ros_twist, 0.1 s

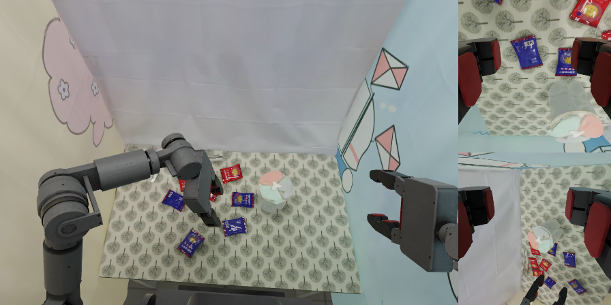R 380 -398 439, 56 1 -83, -83 -3 -56, 106. L 413 78 161, -2 -21 -98, 100 -5 -1, 106. Camera 37 11 1261, 49 3 -87, 6 -100 0

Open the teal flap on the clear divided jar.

right_twist: {linear: {x: 0.000, y: 0.000, z: 0.000}, angular: {x: 0.00, y: 0.00, z: 0.00}}
right_gripper: {position: 0.106}
left_twist: {linear: {x: -0.012, y: -0.047, z: -0.035}, angular: {x: -0.10, y: 0.00, z: 0.06}}
left_gripper: {position: 0.106}
